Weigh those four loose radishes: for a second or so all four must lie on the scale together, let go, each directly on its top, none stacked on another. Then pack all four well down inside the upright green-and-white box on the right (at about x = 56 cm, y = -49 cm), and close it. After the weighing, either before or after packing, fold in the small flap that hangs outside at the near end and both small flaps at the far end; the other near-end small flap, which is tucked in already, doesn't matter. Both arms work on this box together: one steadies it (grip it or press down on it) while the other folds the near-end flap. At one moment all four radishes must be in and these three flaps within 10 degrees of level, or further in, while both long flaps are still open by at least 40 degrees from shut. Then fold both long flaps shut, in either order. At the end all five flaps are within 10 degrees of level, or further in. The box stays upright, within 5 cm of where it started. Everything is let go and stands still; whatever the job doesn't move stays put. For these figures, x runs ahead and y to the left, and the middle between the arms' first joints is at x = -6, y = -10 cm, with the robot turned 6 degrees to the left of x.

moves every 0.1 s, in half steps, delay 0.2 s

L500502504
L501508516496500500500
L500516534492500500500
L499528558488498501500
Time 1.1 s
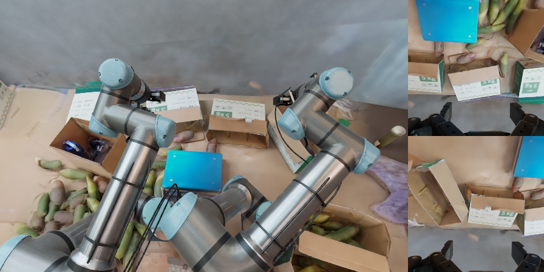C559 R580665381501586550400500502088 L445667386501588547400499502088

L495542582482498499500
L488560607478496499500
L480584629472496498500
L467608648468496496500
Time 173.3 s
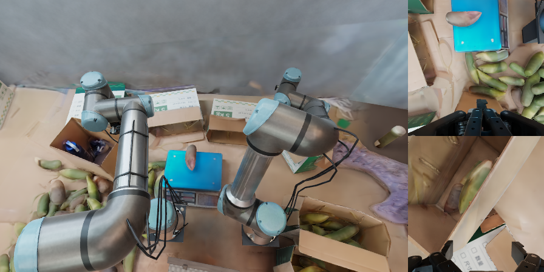C559 R593752429505600503446505416088 L409710376500600500486500401001

R212558467501374490500
R266546468502398492500
R238550443501384490500
R309536451502414492500
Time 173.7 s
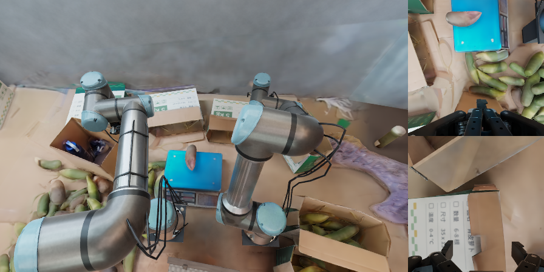C559 R561759429506600506492507401088 L409710376500600500486500401001

R277542425501398490500
R254546398503382488500
R300538410501404490500
R285540385503392488500
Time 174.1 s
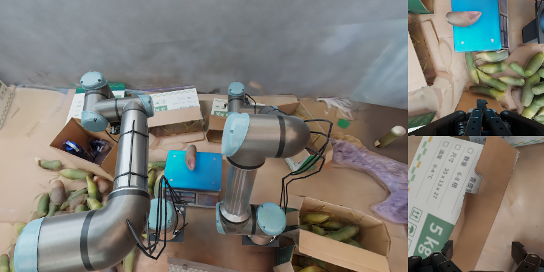C559 R534764422507599510533507406088 L409710376500600500486500401001

R284540365503386486500
R331532388503408490500
R330532370503402488500
R339530361505402488500
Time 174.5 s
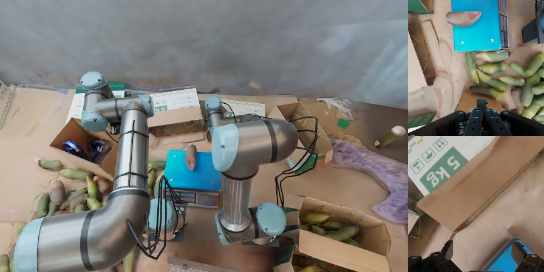C559 R508768408506599514572506431088 L409710376500600500486500401001

R345530353505402488500
R361528354505408488500
R386524371503422490500
R420518401504442492500
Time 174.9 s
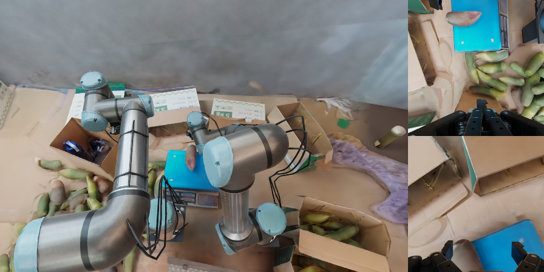C559 R489772392504598518593503464088 L409710376500600500486500401001

R450512435502462496500
R474506461502478498500
R487504479500488498500
R493502488
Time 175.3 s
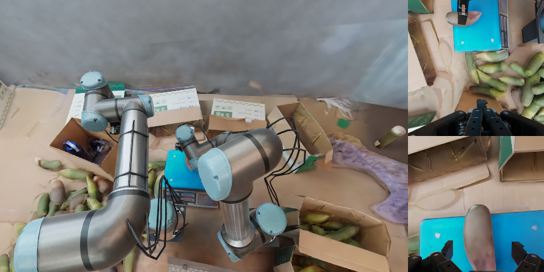C559 R479774381502598520599500486088 L409710376500600500486500401001

R498502492
R500502496
hold
hold
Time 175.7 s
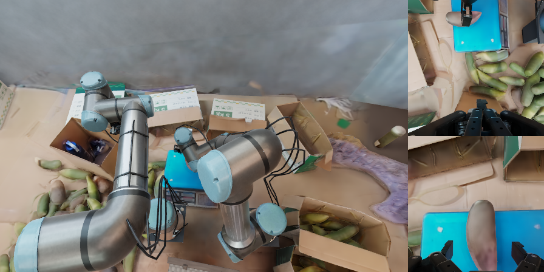C559 R478774380502598520599500489088 L409710376500600500486500401001

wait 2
R500512500500498500500
R502524500500496500500
R502536500500494500500
R502540500500492500500
R502538502
R500536502
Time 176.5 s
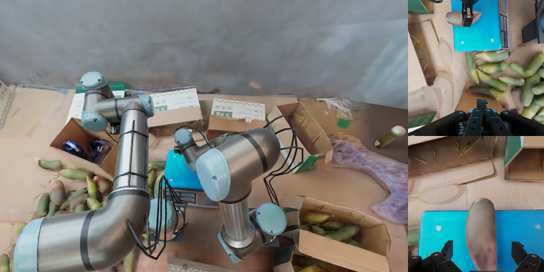C559 R479777380502598520600499491088 L409710376500600500486500401001

R500532504
R500530506
R500530506
R500528506
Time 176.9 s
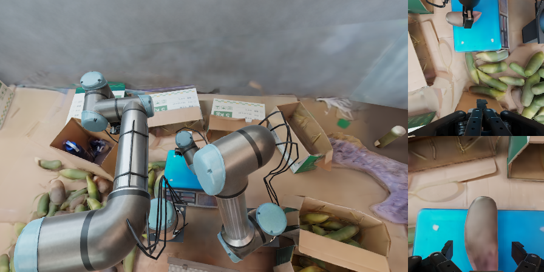C559 R479781380502598520600499493088 L409710376500600500486500401001

R500528506
R500528506
R500528508
R500528508
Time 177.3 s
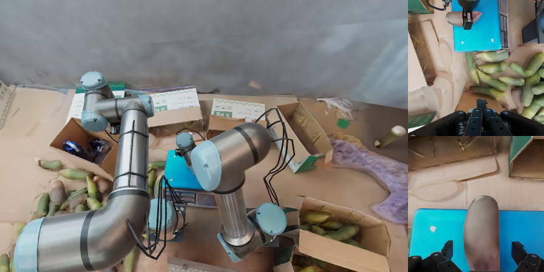C559 R479784380502598520600499493088 L409710376500600500486500401001

R498528508
R498528508
R499528510
R499528510
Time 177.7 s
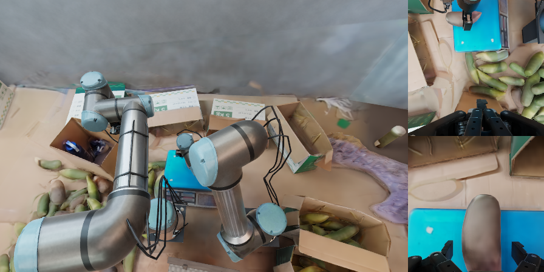C559 R479787381502598520600499493088 L409710376500600500486500401001

R498518508
R498510506
R498504504500502502460
R498502504500502502460
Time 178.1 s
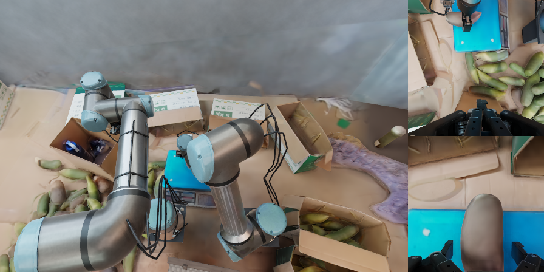C559 R479790381502598520600499493088 L409710376500600500486500401001

R498500504500502502460
hold
R498500502500500502460
R500500502500500500460
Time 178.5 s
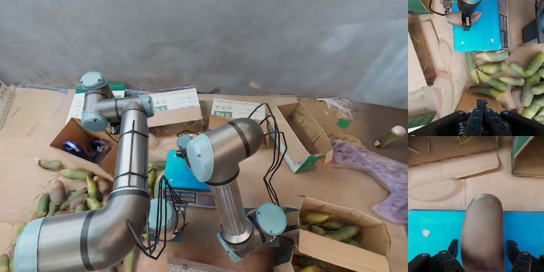C559 R479790382502598520600500493062 L409710376500600500486500401001

R500500502500500500460
R500500502500500500460
hold
hold
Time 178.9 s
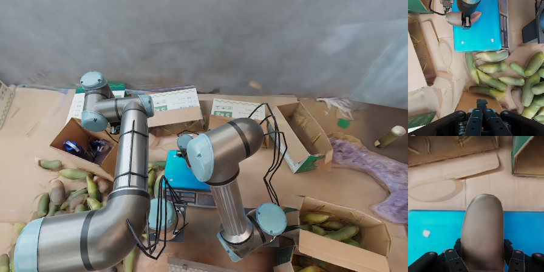C559 R479790382502598520600500493062 L409710376500600500486500401001

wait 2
R500460502
R500418502
R498378502
R498350502
R498338502
R498332502
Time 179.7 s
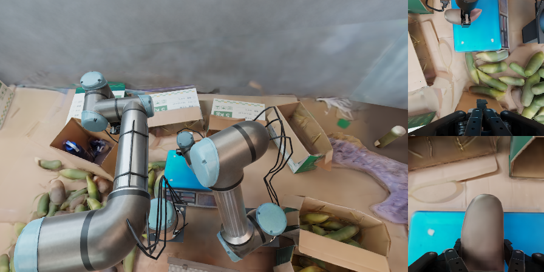C559 R479781382502598520600500493062 L409710376500600500486500401001

R500328500
R500326500
R500366500
R500408500
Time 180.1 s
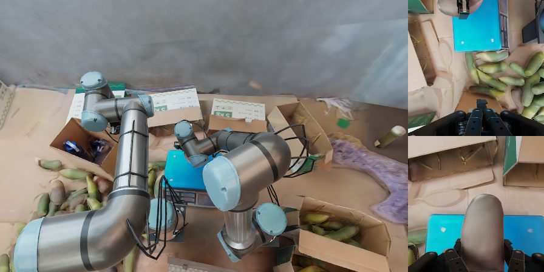C559 R479761382502598520600500493062 L409710376500600500486500401001

R500446500
R500472500
R498484502
R498490502
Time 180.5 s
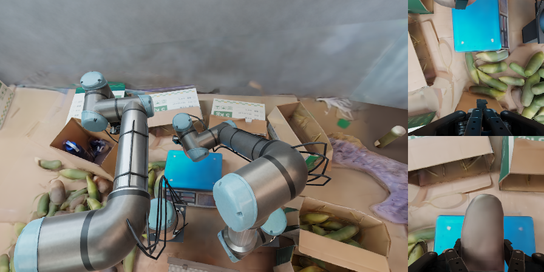C559 R479751382502598520600500493062 L409710376500600500486500401001

R498494502
hold
hold
hold
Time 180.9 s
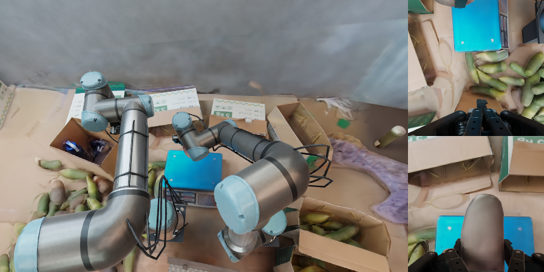C559 R479749382502598520600500493062 L409710376500600500486500401001

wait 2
R504502504500502500490
R517502519500512502490
R537500542498526504490
R564498568498546506490
R594496597496564508490
R625496619494582508490
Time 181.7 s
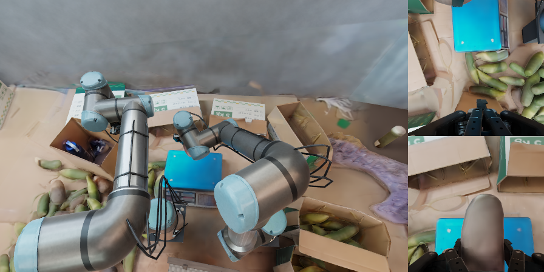C559 R481749385502598520599501486062 L409710376500600500486500401001

R658494637495598510490
R691492649493614512490
R725490653493628514490
R683492615495602512490
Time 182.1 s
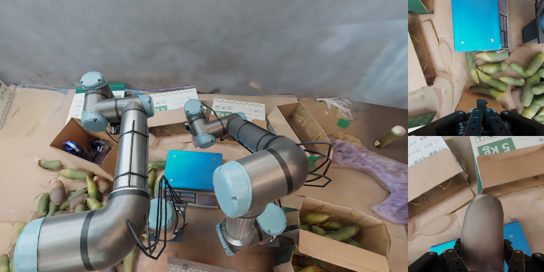C559 R497748400505598517588504453062 L409710376500600500486500401001

R707492612495608512490
R733492606495618512490
R689494581497594510490
R725492579497608510490
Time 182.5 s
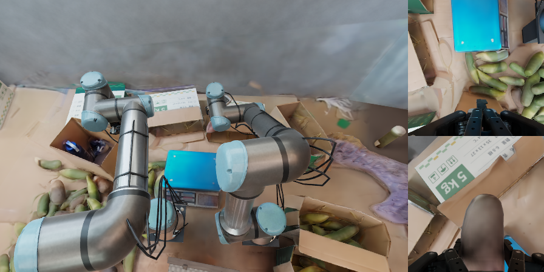C559 R521747416506599513557507418062 L409710376500600500486500401001

R755492569497618512490
R707494552496596508490
R741492544497610510490
R764492528497618510490
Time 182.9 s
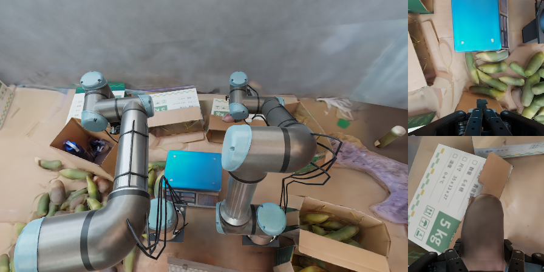C559 R549745426507599508514507401062 L409710376500600500486500401001

R713494517498594508490
R739492506499604510490
R752492489499610510490
R702494486498588508490
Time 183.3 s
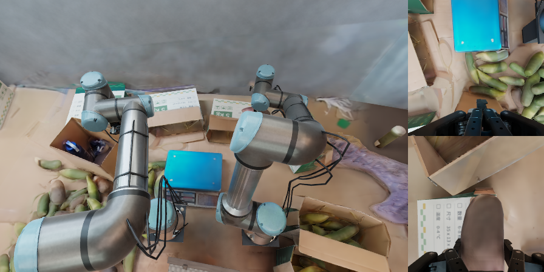C559 R577744429506600505471506405062 L409710376500600500486500401001

R717494473496596508490
R720492461496596508490
R727492448496600508490
R723492441498598508490
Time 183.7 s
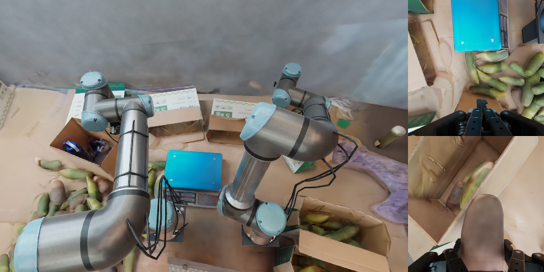C559 R603743427504600502435504424062 L409710376500600500486500401001

R699494438498588508490
R663496442498574506490
R617498453498554504490
R576500467498534504490
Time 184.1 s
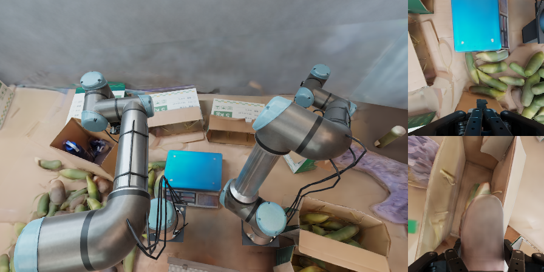C559 R629742421501600501411501455062 L409710376500600500486500401001

R543500479498520502490
R521502489500510502490
R510502495
R506502498
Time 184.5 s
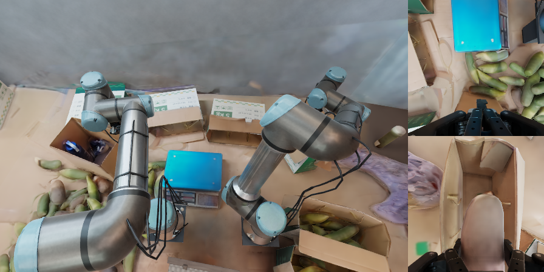C559 R638742417500600500405500468062 L409710376500600500486500401001

R502502498
hold
hold
hold
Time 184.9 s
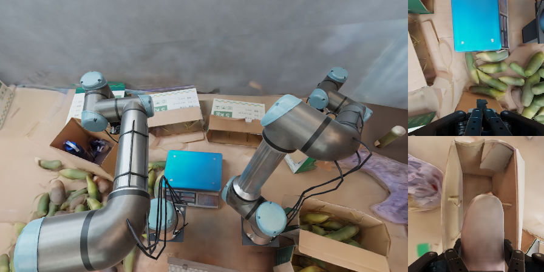C559 R639742417500600500405500469062 L409710376500600500486500401001

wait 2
R500514500
R500526500
R500536500
R500542500
R498546500
R498548500
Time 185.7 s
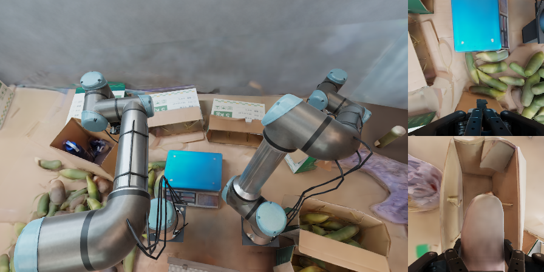C559 R639745417500600500405500469062 L409710376500600500486500401001

R498550500
R500542500
R500542500
R500544500
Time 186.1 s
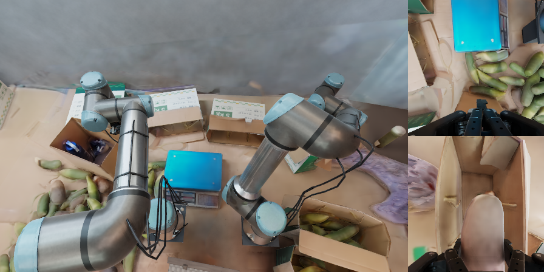C559 R639751417500600500405500469062 L409710376500600500486500401001

R500546500
R500548500
R500548500
R500548500
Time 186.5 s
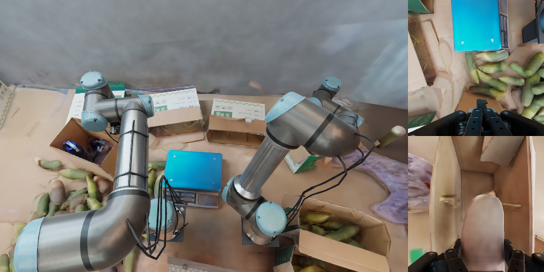C559 R639756417500600500405500469062 L409710376500600500486500401001

R500548500
R500542500
R500542500
R500544500
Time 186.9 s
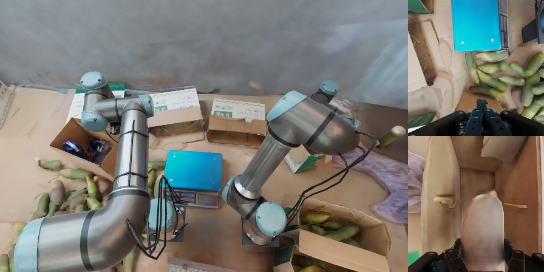C559 R639762417500600500405500469062 L409710376500600500486500401001

R500546500
R500548500
R500548500
R500550500
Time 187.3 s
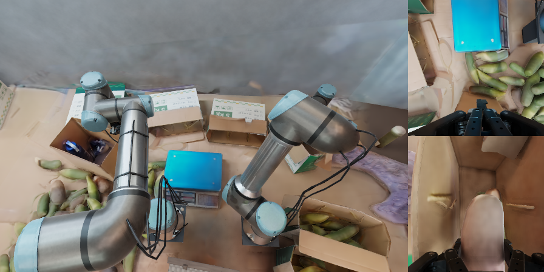C559 R639767417500600500405500469062 L409710376500600500486500401001

R498550500
R498542500
R500542500
R500542500
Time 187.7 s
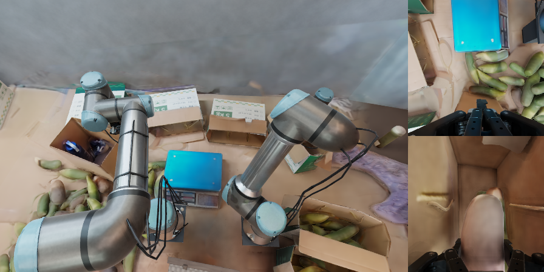C559 R639773417500600500405500469062 L409710376500600500486500401001

R500546502
R500548502
R500544500
R498540500
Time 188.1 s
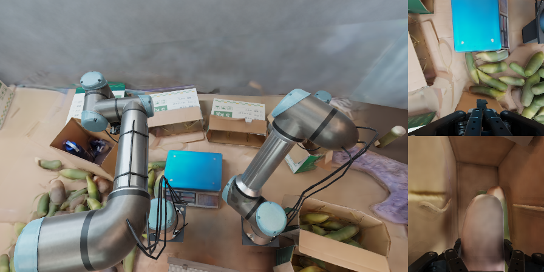C559 R639778417500600500405500469062 L409710376500600500486500401001

R498534500
R498530500
R500528500
R500528500
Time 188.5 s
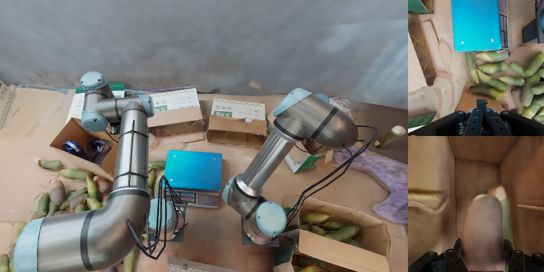C559 R639783417500600500405500469062 L409710376500600500486500401001

R500526500
R500520500500500500514
R500514500500500500509
R500508500500500500509
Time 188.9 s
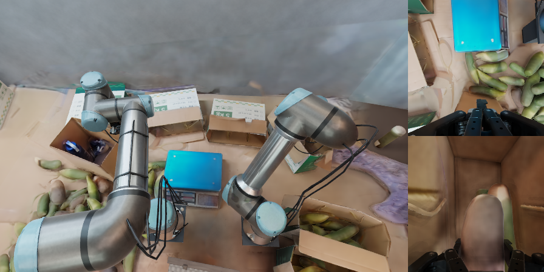C559 R639786417500600500405500469062 L409710376500600500486500401001

R500504500500500500509
R500502500500500500507
R498500500
hold
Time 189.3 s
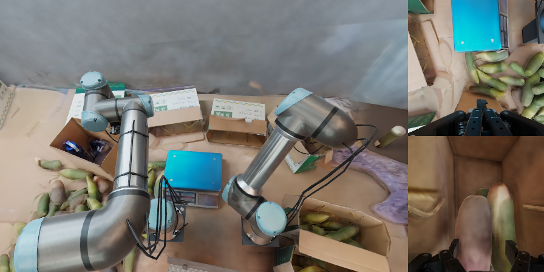C559 R639787417500600500405500469071 L409710376500600500486500401001

hold
hold
hold
hold
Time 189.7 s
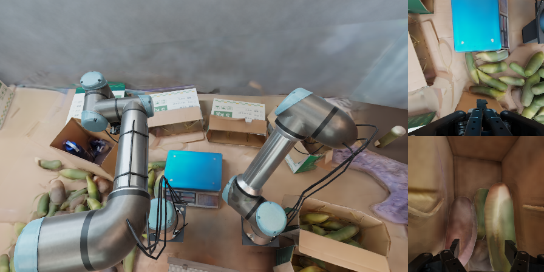C559 R638787417500600500405500469071 L409710376500600500486500401001

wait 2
R502454502
R502410502
R502370502
R502342502
R502328502
R502320502
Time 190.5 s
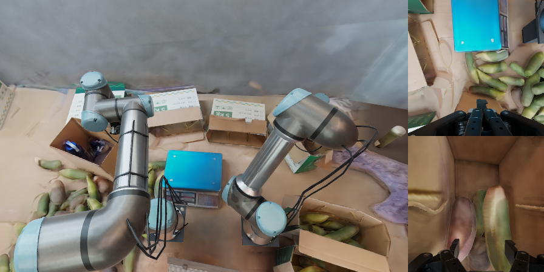C559 R638777417499600500405500469071 L409710376500600500486500401001

R502318500500500500517
R502360500500500500517
R502360500500500500517
R502400500500500498517
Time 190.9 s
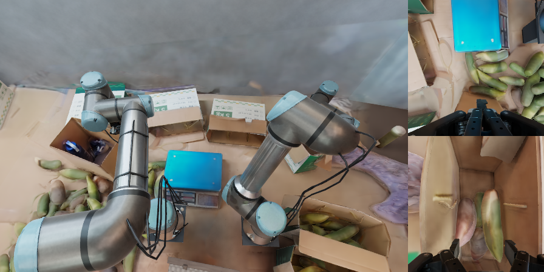C559 R639756417499600500405499469071 L409710376500600500486500401001

R502430502500500498505
R502458502
R502478502
R502488502
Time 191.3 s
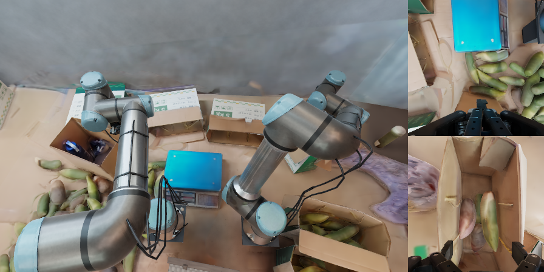C559 R638745417500600500405500469088 L409710376500600500486500401001

R502494500
R504496500
hold
hold
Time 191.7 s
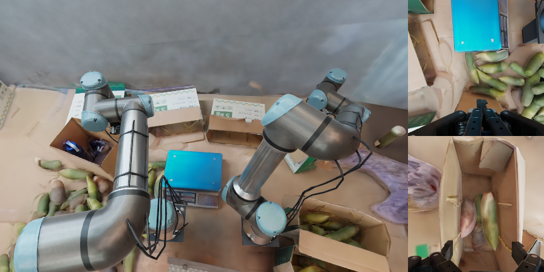C559 R638743417500600500405500469088 L409710376500600500486500401001

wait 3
R498504508498500498500
R494508532489498489500
R484512571478498475500
R469516616469496458500
R447514659464494440500
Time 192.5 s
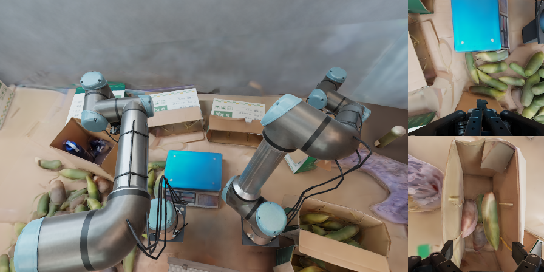C559 R639743419503600498405502468088 L409710376500600500486500401001

R419508695465492424500
R391500717473490415500
R369492718483488413500
R390492667492490432500
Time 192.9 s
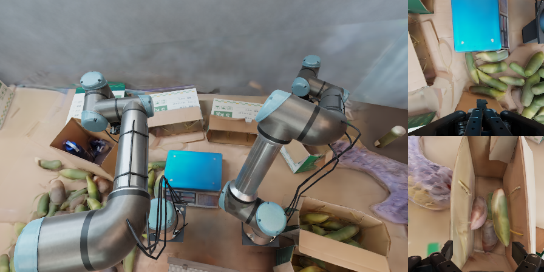C559 R633744438528594483409521464088 L409710376500600500486500401001

R390490643499490442500
R410492606501492458500
R434496572502494472500
R457498545501496482500
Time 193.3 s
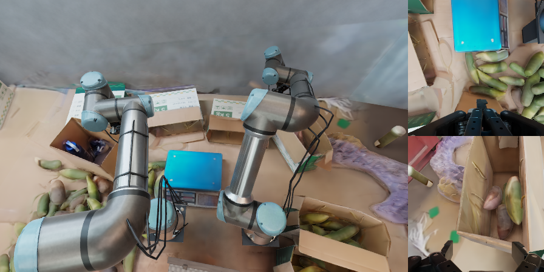C559 R620743459555582482420545460088 L409710376500600500486500401001

R475502524499498490500
R487502511
R492504504
R494504502
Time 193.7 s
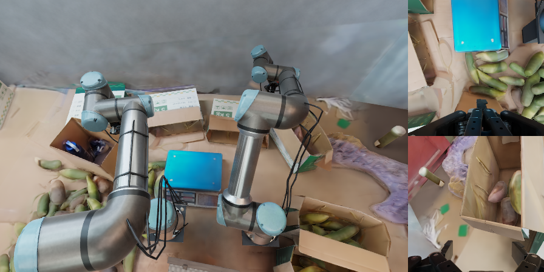C559 R615742464561577483424551459088 L409710376500600500486500401001

R496504500
R498504500
hold
hold
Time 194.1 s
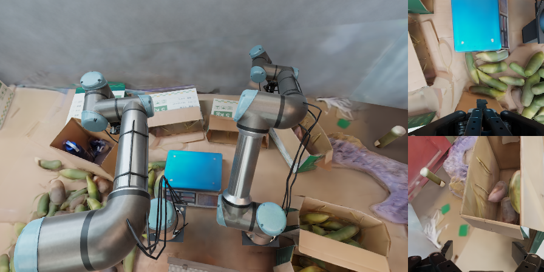C559 R614743465562577483425551458088 L409710376500600500486500401001

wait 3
R500512500
R498524500
R498536500
R498544500
R498548500
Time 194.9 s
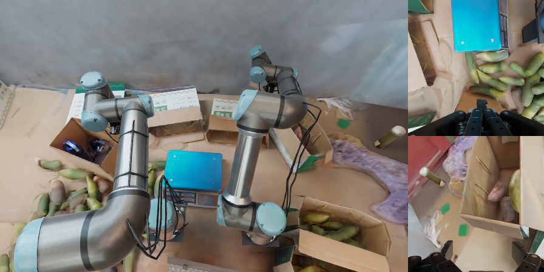C559 R614744465562577483425551458088 L409710376500600500486500401001

R496550502
R496552502
R496550502
R496550500
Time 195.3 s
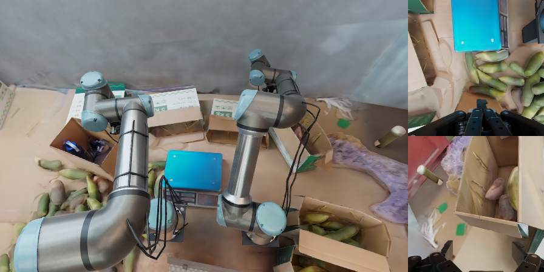C559 R614750465562577483425551458088 L409710376500600500486500401001

R496550500
R498550500
R498550500
R498552498
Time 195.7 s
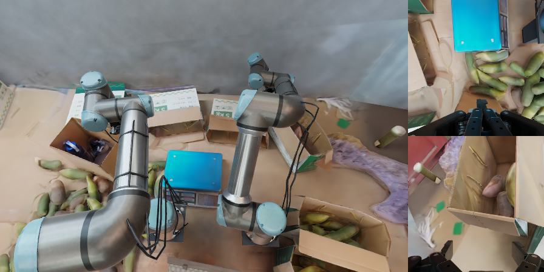C559 R614755465562577483425551458088 L409710376500600500486500401001

R498552498
R498552498
R498550498
R498550496
